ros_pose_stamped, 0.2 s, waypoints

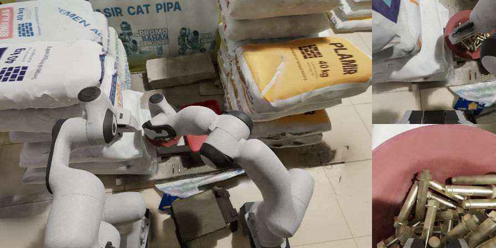R 482 166 160, -3 1 -100, 42 -91 -2, 17. L 302 322 473, 6 0 -100, -3 -100 0, 17. Camera -152 43 1302, 50 -1 -87, -5 -100 -2
right_pose: {position: {x: 0.4818, y: 0.1661, z: 0.1600}, orientation: {x: -0.977, y: -0.214, z: 0.013, w: 0.006}}
right_gripper: {position: 0.0170}
left_pose: {position: {x: 0.3020, y: 0.3216, z: 0.4729}, orientation: {x: 0.999, y: -0.016, z: 0.028, w: 0.000}}
left_gripper: {position: 0.0173}

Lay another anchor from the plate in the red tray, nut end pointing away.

right_pose: {position: {x: 0.4820, y: 0.1681, z: 0.1595}, orientation: {x: -0.977, y: -0.214, z: 0.012, w: 0.010}}
right_gripper: {position: 0.0120}
left_gripper: {position: 0.0180}
